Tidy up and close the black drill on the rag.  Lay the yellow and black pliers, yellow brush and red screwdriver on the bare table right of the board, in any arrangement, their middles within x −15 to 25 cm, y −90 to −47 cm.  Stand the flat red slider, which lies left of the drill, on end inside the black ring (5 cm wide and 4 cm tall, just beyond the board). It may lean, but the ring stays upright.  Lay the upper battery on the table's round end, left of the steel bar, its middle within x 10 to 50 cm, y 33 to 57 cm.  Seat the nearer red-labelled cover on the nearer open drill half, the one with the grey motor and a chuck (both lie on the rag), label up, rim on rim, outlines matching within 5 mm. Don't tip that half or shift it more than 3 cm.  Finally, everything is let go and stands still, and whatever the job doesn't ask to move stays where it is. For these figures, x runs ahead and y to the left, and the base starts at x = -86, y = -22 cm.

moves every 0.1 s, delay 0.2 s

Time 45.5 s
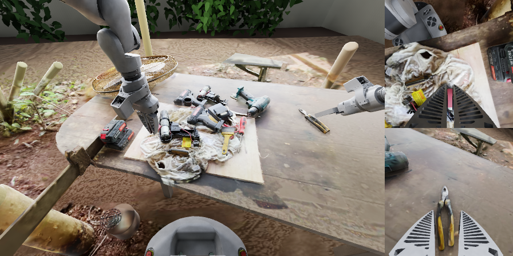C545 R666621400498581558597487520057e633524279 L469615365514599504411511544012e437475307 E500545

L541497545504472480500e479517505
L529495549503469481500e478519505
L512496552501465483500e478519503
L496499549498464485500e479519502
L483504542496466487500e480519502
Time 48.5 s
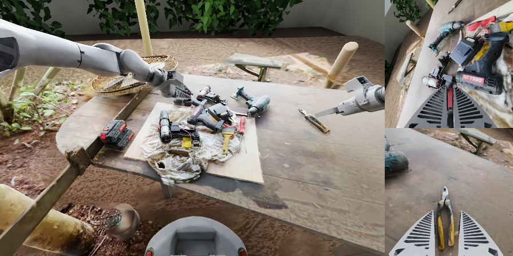C545 R666621400498581558597487520057e633524279 L504607425563562546505557418012e423510317 E500545

L500512527484477474500e505536504
L494515524484479476500e504535503
L489516522486481478500e504532501
L486518518487483481500e504528500
L487517513489486484500e503523499
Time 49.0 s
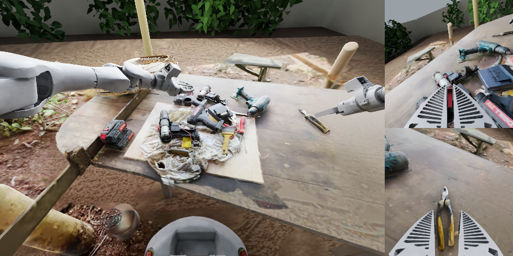C545 R666621400498581558597487520057e633524279 L504608440568545558555521419012e425525319 E500545

L489514509492489488500e502517499
L493511505495493493500e501511499
L497504503498497497500e501505500
L499501502
hold
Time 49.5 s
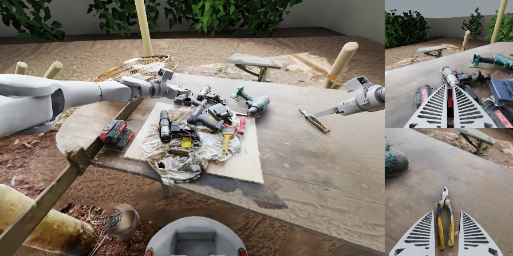C545 R666621400498581558597487520057e633524279 L500613444566541563569501428012e425533319 E500545

hold
hold
hold
hold
hold
hold
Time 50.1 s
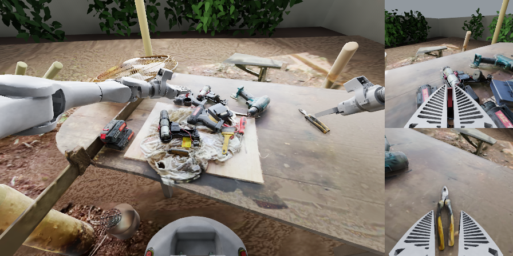C545 R666621400498581558597487520057e633524279 L499613444566540564570500428012e426534319 E500545

L500506500
L500512500
L501515499
L502515499
L501515499
L501514499
L501512500
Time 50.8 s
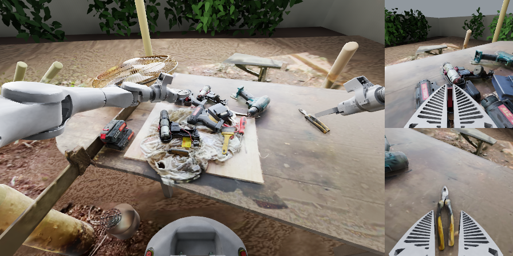C545 R666621400498581558597487520057e633524279 L499620444566541564570500428012e429538319 E500545

L502509500
L502506500
L501502500501501500514
L501500501501501500512
L501499501501500500508
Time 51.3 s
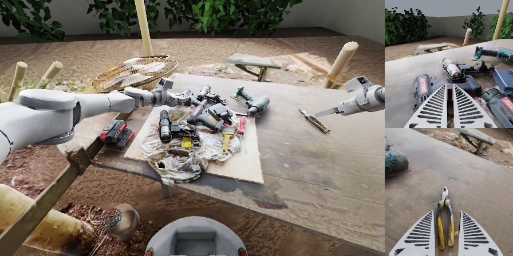C545 R666621400498581558597487520057e633524279 L499625443566541563569500428015e432542319 E500545

L501498501
L500498501
L498498502
L497493500500500501531
L497488499500500501531
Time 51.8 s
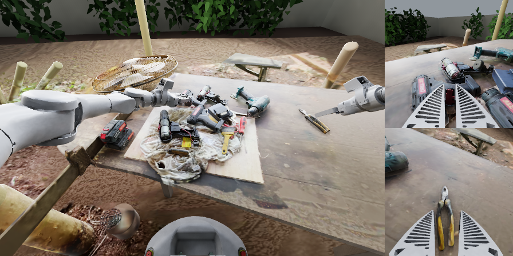C545 R666621400498581558597487520057e633524279 L500625443566541563569500428022e432541319 E500545

L495484499500500500518
L494486498
L494486498
L495486497
L495486498
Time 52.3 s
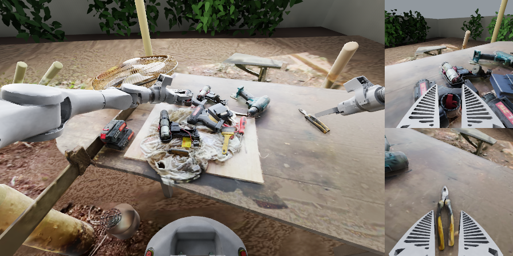C545 R666621400498581558597487520057e633524279 L499618442567540563569500428053e426537318 E500545

L493488496500500501540
L492488495500500501540
L491489494499500501540
L491488495499499501530
L491488495500499501520
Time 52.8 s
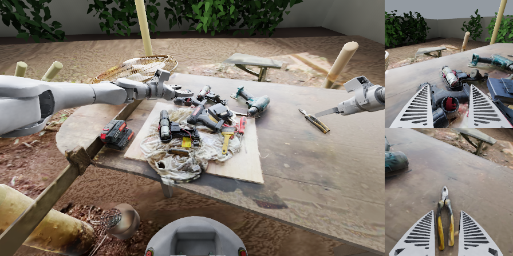C545 R666621400498581558597487520057e633524279 L497612440567540563569500427094e420532317 E500545

L491488494500500500508
L491489494
L493494496
L497498498
L498502499
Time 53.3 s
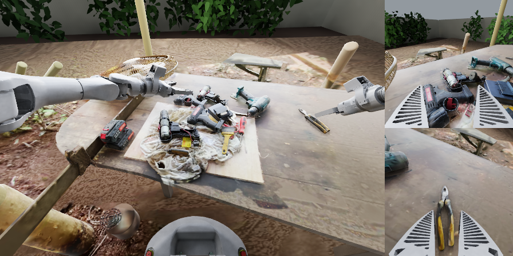C545 R666621400498581558597487520057e633524279 L493605438566539563569500428118e414528314 E500545

L499502499
L499502499
L499502499
hold
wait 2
L503500497500502502500e500497500
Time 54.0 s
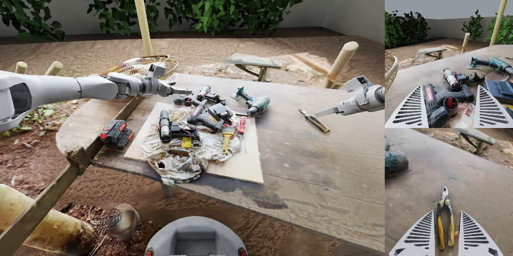C545 R666621400498581558597487520057e633524279 L493606437566540563569500428118e414526313 E500545

L511499487501508506500e501490501
L520497473502515511500e502480502
L523495460502521516500e503469502
L516496450502526521500e504461500
L499500444502529525500e505455498
L476503441500528529500e504450494
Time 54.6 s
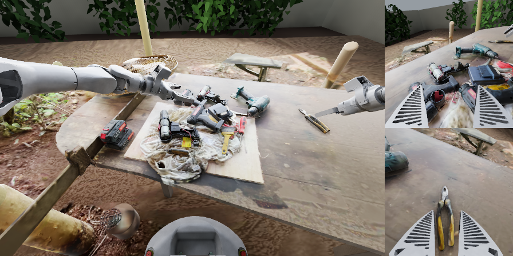C545 R666621400498581558597487520057e633524279 L499609420570556544544514411118e414516313 E500545

L450502443499526533500e503446489
L426497447498523535500e503445484
L406490453496519535500e502447480
L396480459496515534500e501451476
L393472464496510532500e500456474
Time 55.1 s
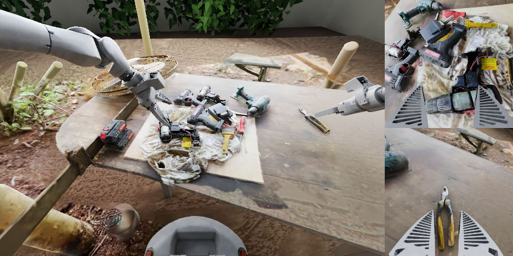C545 R666621400498581558597487520057e633524279 L467616389537592513491517402118e415493307 E500545

L400466469496506529500e500462474
L416464475497503524500e500469477
L437469480498501517500e500477481
L464479488499501510500e500486488
L487489497499501504500e501494495
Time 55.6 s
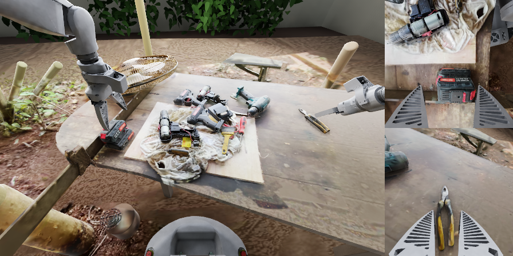C545 R666621400498581558597487520057e633524279 L419604372492600503476501403118e415477298 E500545

L498496499
hold
L502501499
L502501499
hold
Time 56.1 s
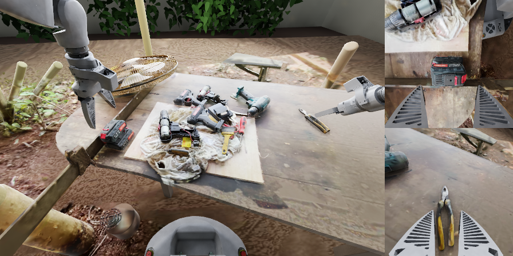C545 R666621400498581558597487520057e633524279 L416601371488599502475499403118e415475296 E500545

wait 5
L500506501
L500512501
L499515502
L499515502
L499514502
L499514502500499500500
L498515502e494511504
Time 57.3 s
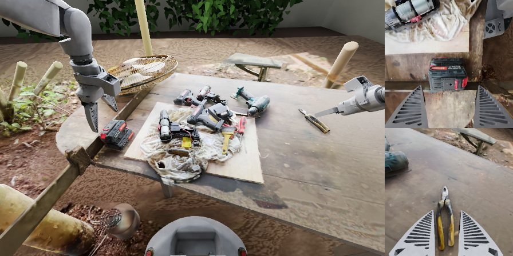C545 R666621400498581558597487520057e633524279 L416607371489599501475499403118e415477297 E500545

L498516502e494511504
L497518499
L497515500
L497512502
L498511502
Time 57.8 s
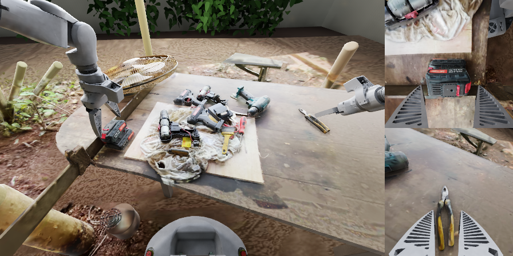C545 R666621400498581558597487520057e633524279 L416615371489599501475498403118e414481300 E500545

L498511502
L498510502
L498508502
L498507502e495507500
L498506502e494506500
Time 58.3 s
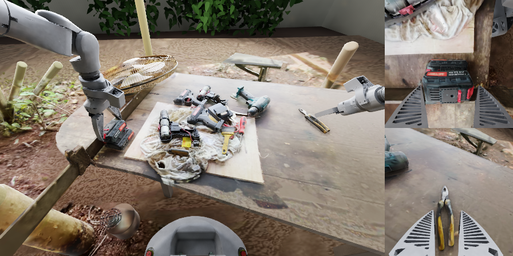C545 R666621400498581558597487520057e633524279 L416619371489599501475498403118e414484302 E500545

L497506498
L497504499500498500460
L498501501501499500460
L498501500500499500460
L498501500500499500460
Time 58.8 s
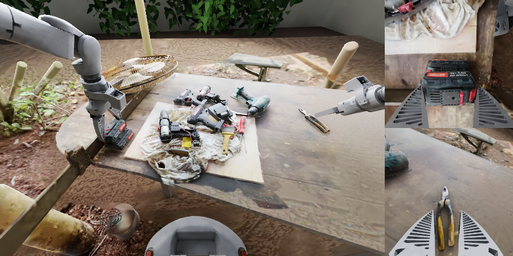C545 R666621400498581558597487520057e633524279 L416621372489599502475499403116e413485302 E500545

L498501500500499500460
L499495500
L499489500
L498484501
L499482502
L500483501
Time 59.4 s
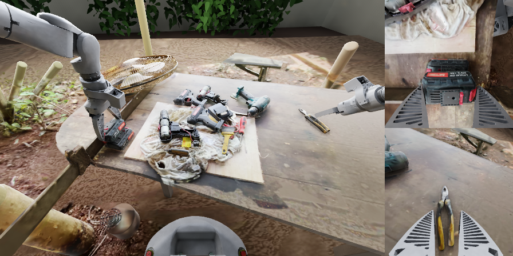C545 R666621400498581558597487520057e633524279 L416618372488599501476498403116e413484301 E500545

L501486500
L501486500
L500485500
L500484501
L501483501
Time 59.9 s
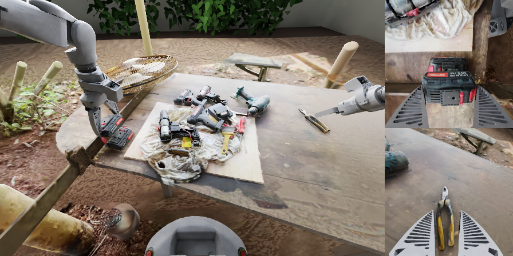C545 R666621400498581558597487520057e633524279 L415612372488599501476498403116e413481299 E500545

L501483501
L500486501
L500492501
L501496501e503495498
L501498500e503496499
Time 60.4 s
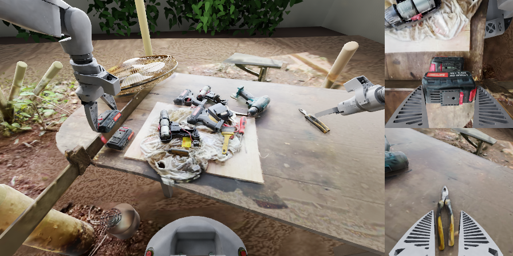C545 R666621400498581558597487520057e633524279 L415606372488599501476498403116e413479297 E500545

L501497503
L501497503
L501498502
L501498502
hold
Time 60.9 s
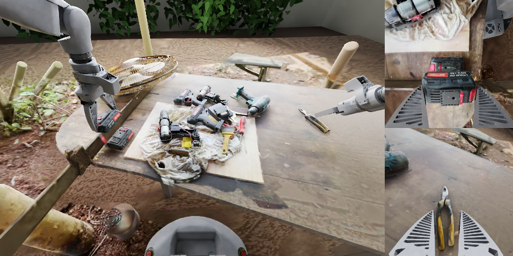C545 R666621400498581558597487520057e633524279 L416605372489599501476498403116e413478297 E500545

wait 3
L495502505502501500490e498502500
L483505519505505502490e497506503
L467509535507511504490e496513507
L454515540508515506490e495519511
L445522535506518507490e494523511
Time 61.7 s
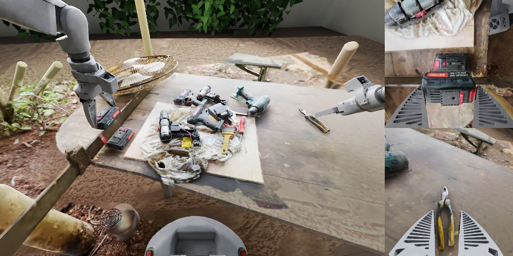C545 R666621400498581558597487520057e633524279 L410605380486599509468504405116e412480298 E500545

L442524524503519508490e494525511
L441527509500518508490e493525510
L446527496497515507490e494522508
L457523488496511506490e495518506
L473517488496507504490e497512503
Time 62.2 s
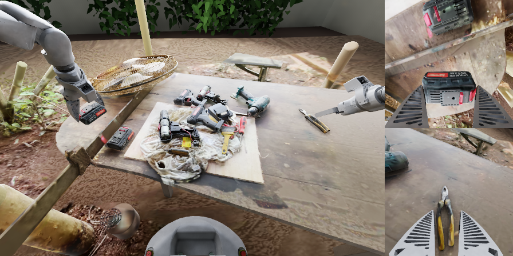C545 R666621400498581558597487520057e633524279 L382615392478595521440504420116e410489302 E500545

L488509493498503501490e498507502
L497504498
L498502499
L498502498
L498502498
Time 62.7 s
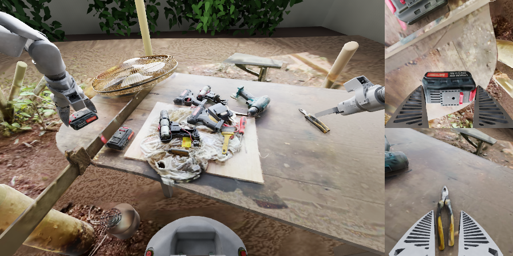C545 R666621400498581558597487520057e633524279 L376619389477595520435500424116e409493303 E500545

L498502499
hold
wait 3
L500506500
L500512500
L499515500
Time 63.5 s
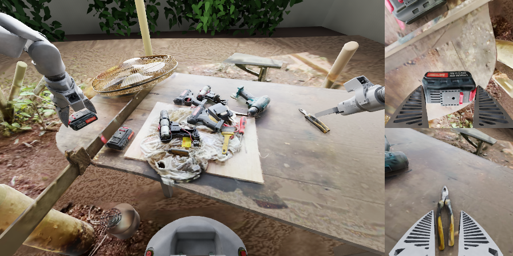C545 R666621400498581558597487520057e633524279 L375620389477595519435499424116e409494304 E500545

L498515501e495513502
L498515502e495514502
L495517498
L495517498
L498512502500499501490
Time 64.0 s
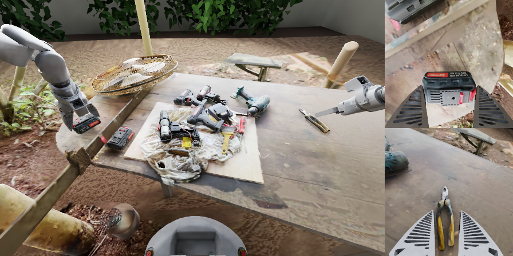C545 R666621400498581558597487520057e633524279 L375628388477596519434499425116e408498305 E500545

L499508502
L500506502
L501503502501499500514
L501500503501499500505
L500499503500500500505
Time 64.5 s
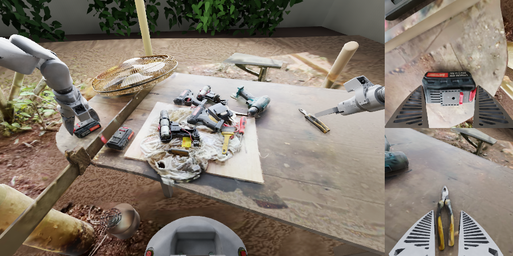C545 R666621400498581558597487520057e633524279 L374632388476595518435498424116e409501306 E500545

L500499502
Le497502498
L503501500e496502498
L499502497
L499495498
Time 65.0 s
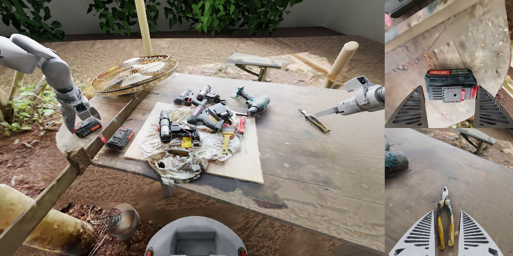C545 R666621400498581558597487520057e633524279 L374631390476595519435499424119e409501306 E500545

L500488499
L500483501
L500482502
L500482502
L501483501
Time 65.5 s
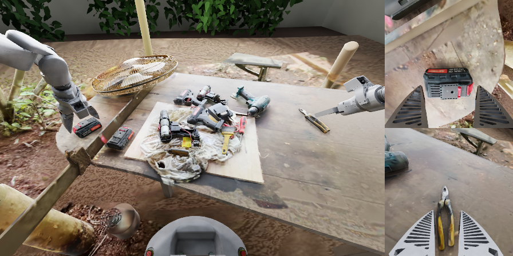C545 R666621400498581558597487520057e633524279 L374627389476595519435498424119e408499305 E500545

L501485501
L501485501501500499460
L501483501501500499460
L500482501500499500466
L501482502500499500492
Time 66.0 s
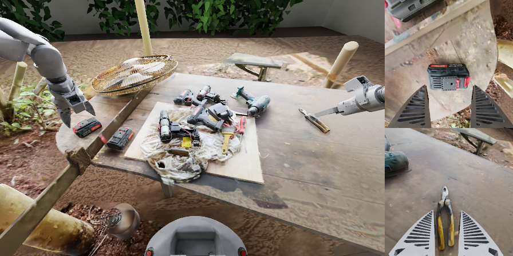C545 R666621400498581558597487520057e633524279 L374620389476595519435499424075e407496303 E500545

L501482502
L501481503
L501483503
L501490502
L501495502
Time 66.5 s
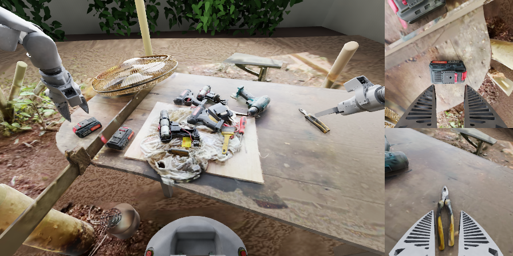C545 R666621400498581558597487520057e633524279 L374613388476595518436498424066e407493301 E500545

L501497502
L500497501
L501498501
L501498501
L501498502
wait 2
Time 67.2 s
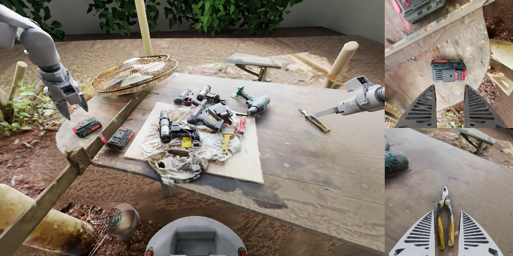C545 R666621400498581558597487520057e633524279 L374612389476595519436499423066e407492301 E500545

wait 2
L506499505500503501500e502500502
L526497519501511502500e508500508
L555496535501522503500e518500516
L588498545500532503500e528502523
L615504544499538504500e535506528
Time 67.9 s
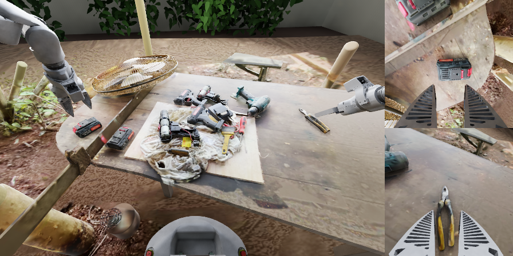C545 R665621400498581558597487521057e633524279 L384609397477594524425499434066e411492304 E500545

L636512534498542503500e540510529
L652518518497545502500e543514528
L658522499497544501500e544517526
L652523482496541499500e542519522
L639522470496537498500e539521518
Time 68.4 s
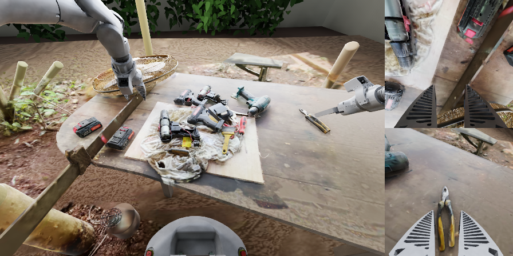C545 R666621400498581558597487520057e633524279 L452610414495593536400495500066e428496315 E500545

L615519464496531498500e533520514
L587515466497523498500e526517510
L553511476497514499500e516511506
L523507488498506500500e508506503
L506505495
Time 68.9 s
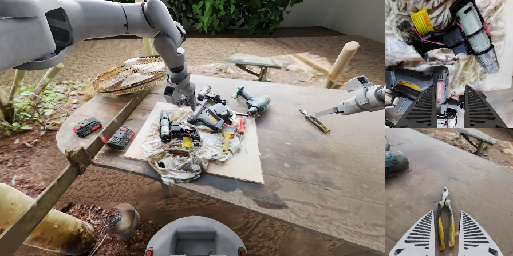C545 R666621400498581558597487520057e633524279 L503615401514594530411498546066e441502321 E500545

L501503498
L501502499
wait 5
L501506499
L501512499
L502515499500500499500
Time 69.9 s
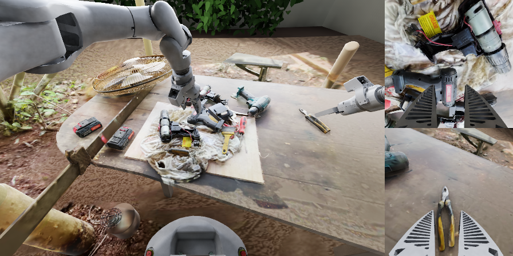C545 R666621400498581558597487520058e633524279 L504617400513595529412498547066e443504322 E500545

L502516499
L501516499500500498500
L500516500
L499516501
L499516500
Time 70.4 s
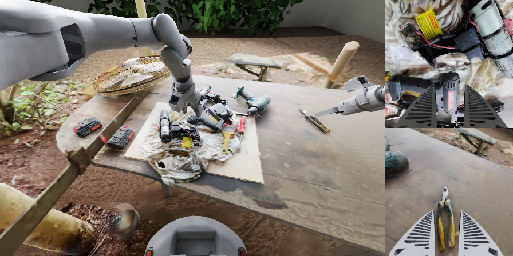C545 R666621400498581558597487520058e633524279 L505624399515595529412500548066e442508323 E500545

L500516500
L500516501
L500513501
L501509501
L501505501
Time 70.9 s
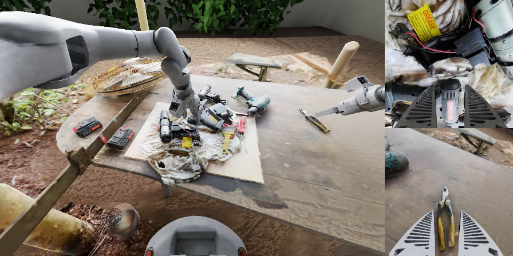C545 R666621400498581558597487520058e633524279 L504631399515595528412500548066e442511323 E500545

L500504501
L500503501500500500494
L500502501500500500494
L500501501500500500488
L500501501500500500488
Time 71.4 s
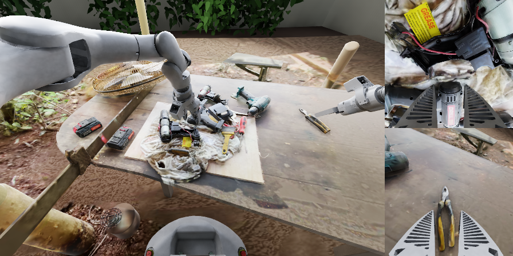C545 R666621400498581558597487520058e633524279 L505632399515595529412500548060e443513323 E500545

L500501501500500500488
L500500501500500500488
L500500500500500500494
L500500500500500500494
L499494501500500500494
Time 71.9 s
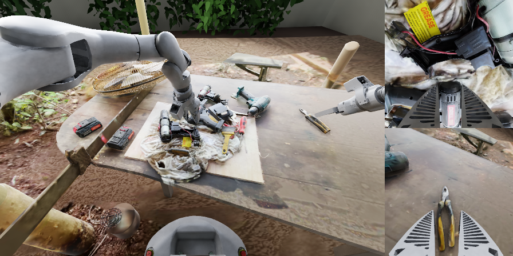C545 R666621400498581558597487520058e633524279 L505632399515595528412500548049e443512323 E500545

L499488501500500500504
L500484500
L499482501
L500483501
L499483501
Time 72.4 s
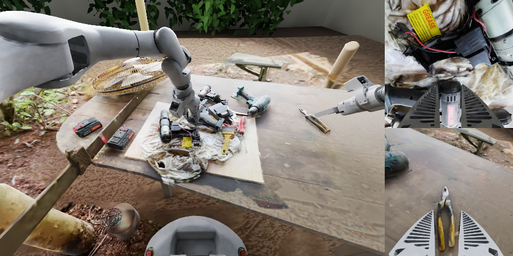C545 R666621400498581558597487520058e633524279 L504628399515595528412500548049e443510323 E500545

L499482501
L499481501
L500481501
L500484501
L500490501
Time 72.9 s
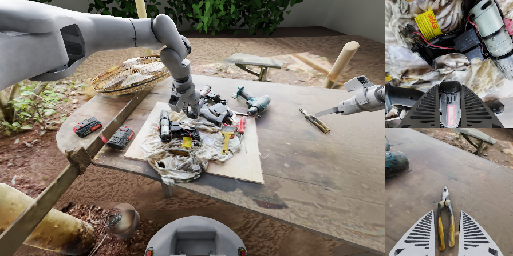C545 R666621400498581558597487520058e633524279 L504621399515595528412500548049e442507322 E500545

L499494500
L500496500
L500497500
L500497500
L500497500
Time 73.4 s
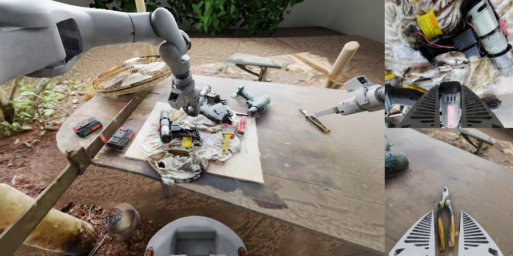C545 R666621400498582558597487520058e633524279 L504619399515595528412500548049e442505322 E500545

L500498500
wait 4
L502498500501500499500e498498499
L508493498502499498500e498492498
L513487497503496498500e499484496
L514483493503494497500e500476493
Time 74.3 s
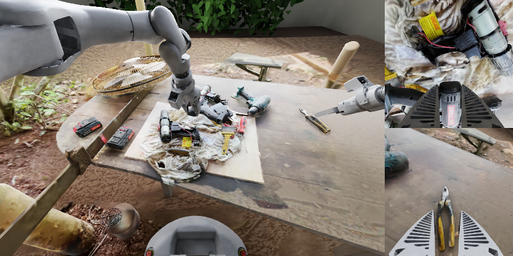C545 R666621400498582558597487520058e633524279 L506618398516594529412501548049e441503321 E500545

L508483488502491497500e498470490
L496484483501487499500e497466487
L480489478500482501500e496464485
L463494473498478503500e494464482
L450497470497476505500e493466481
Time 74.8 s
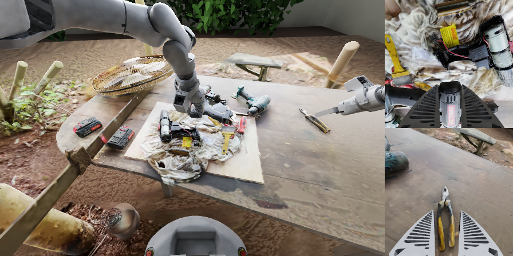C545 R666621400498582558597487520058e633524279 L505614387512595530405502530049e440490316 E500545

L443498469497475506500e494469481
L443499469497477506500e494474482
L453497475498481505500e495480486
L470497486499488504500e497488491
L487498497500495502500e499495496
